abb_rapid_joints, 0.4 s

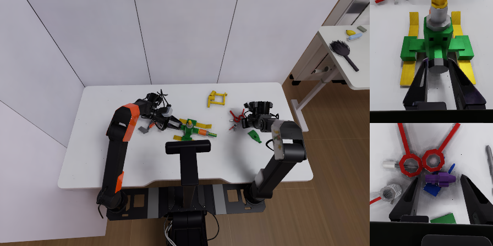R joints -5 99 -45 -2 8 -12, 361 -341 20, 57 7 -82, 16 -99 3, 57. L joints -24 132 -91 31 -67 75, 331 18 43, -28 -88 -38, -95 30 0, 29. Camera -144 24 921, 49 -3 -87, -5 -100 1
T_ROB_R: MoveAbsJ [-5.4,99.0,-44.6,-1.8,7.5,-12.5], vmax, fine, tool0;
T_ROB_R: g_MoveTo 57.1;
T_ROB_L: MoveAbsJ [-24.0,131.8,-90.6,31.5,-66.8,75.4], vmax, fine, tool0;
T_ROB_L: g_MoveTo 28.9;

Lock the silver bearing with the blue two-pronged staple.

T_ROB_R: MoveAbsJ [-5.4,99.6,-44.6,-2.3,7.5,-12.4], vmax, fine, tool0;
T_ROB_R: g_MoveTo 57.4;
T_ROB_L: g_MoveTo 23.1;
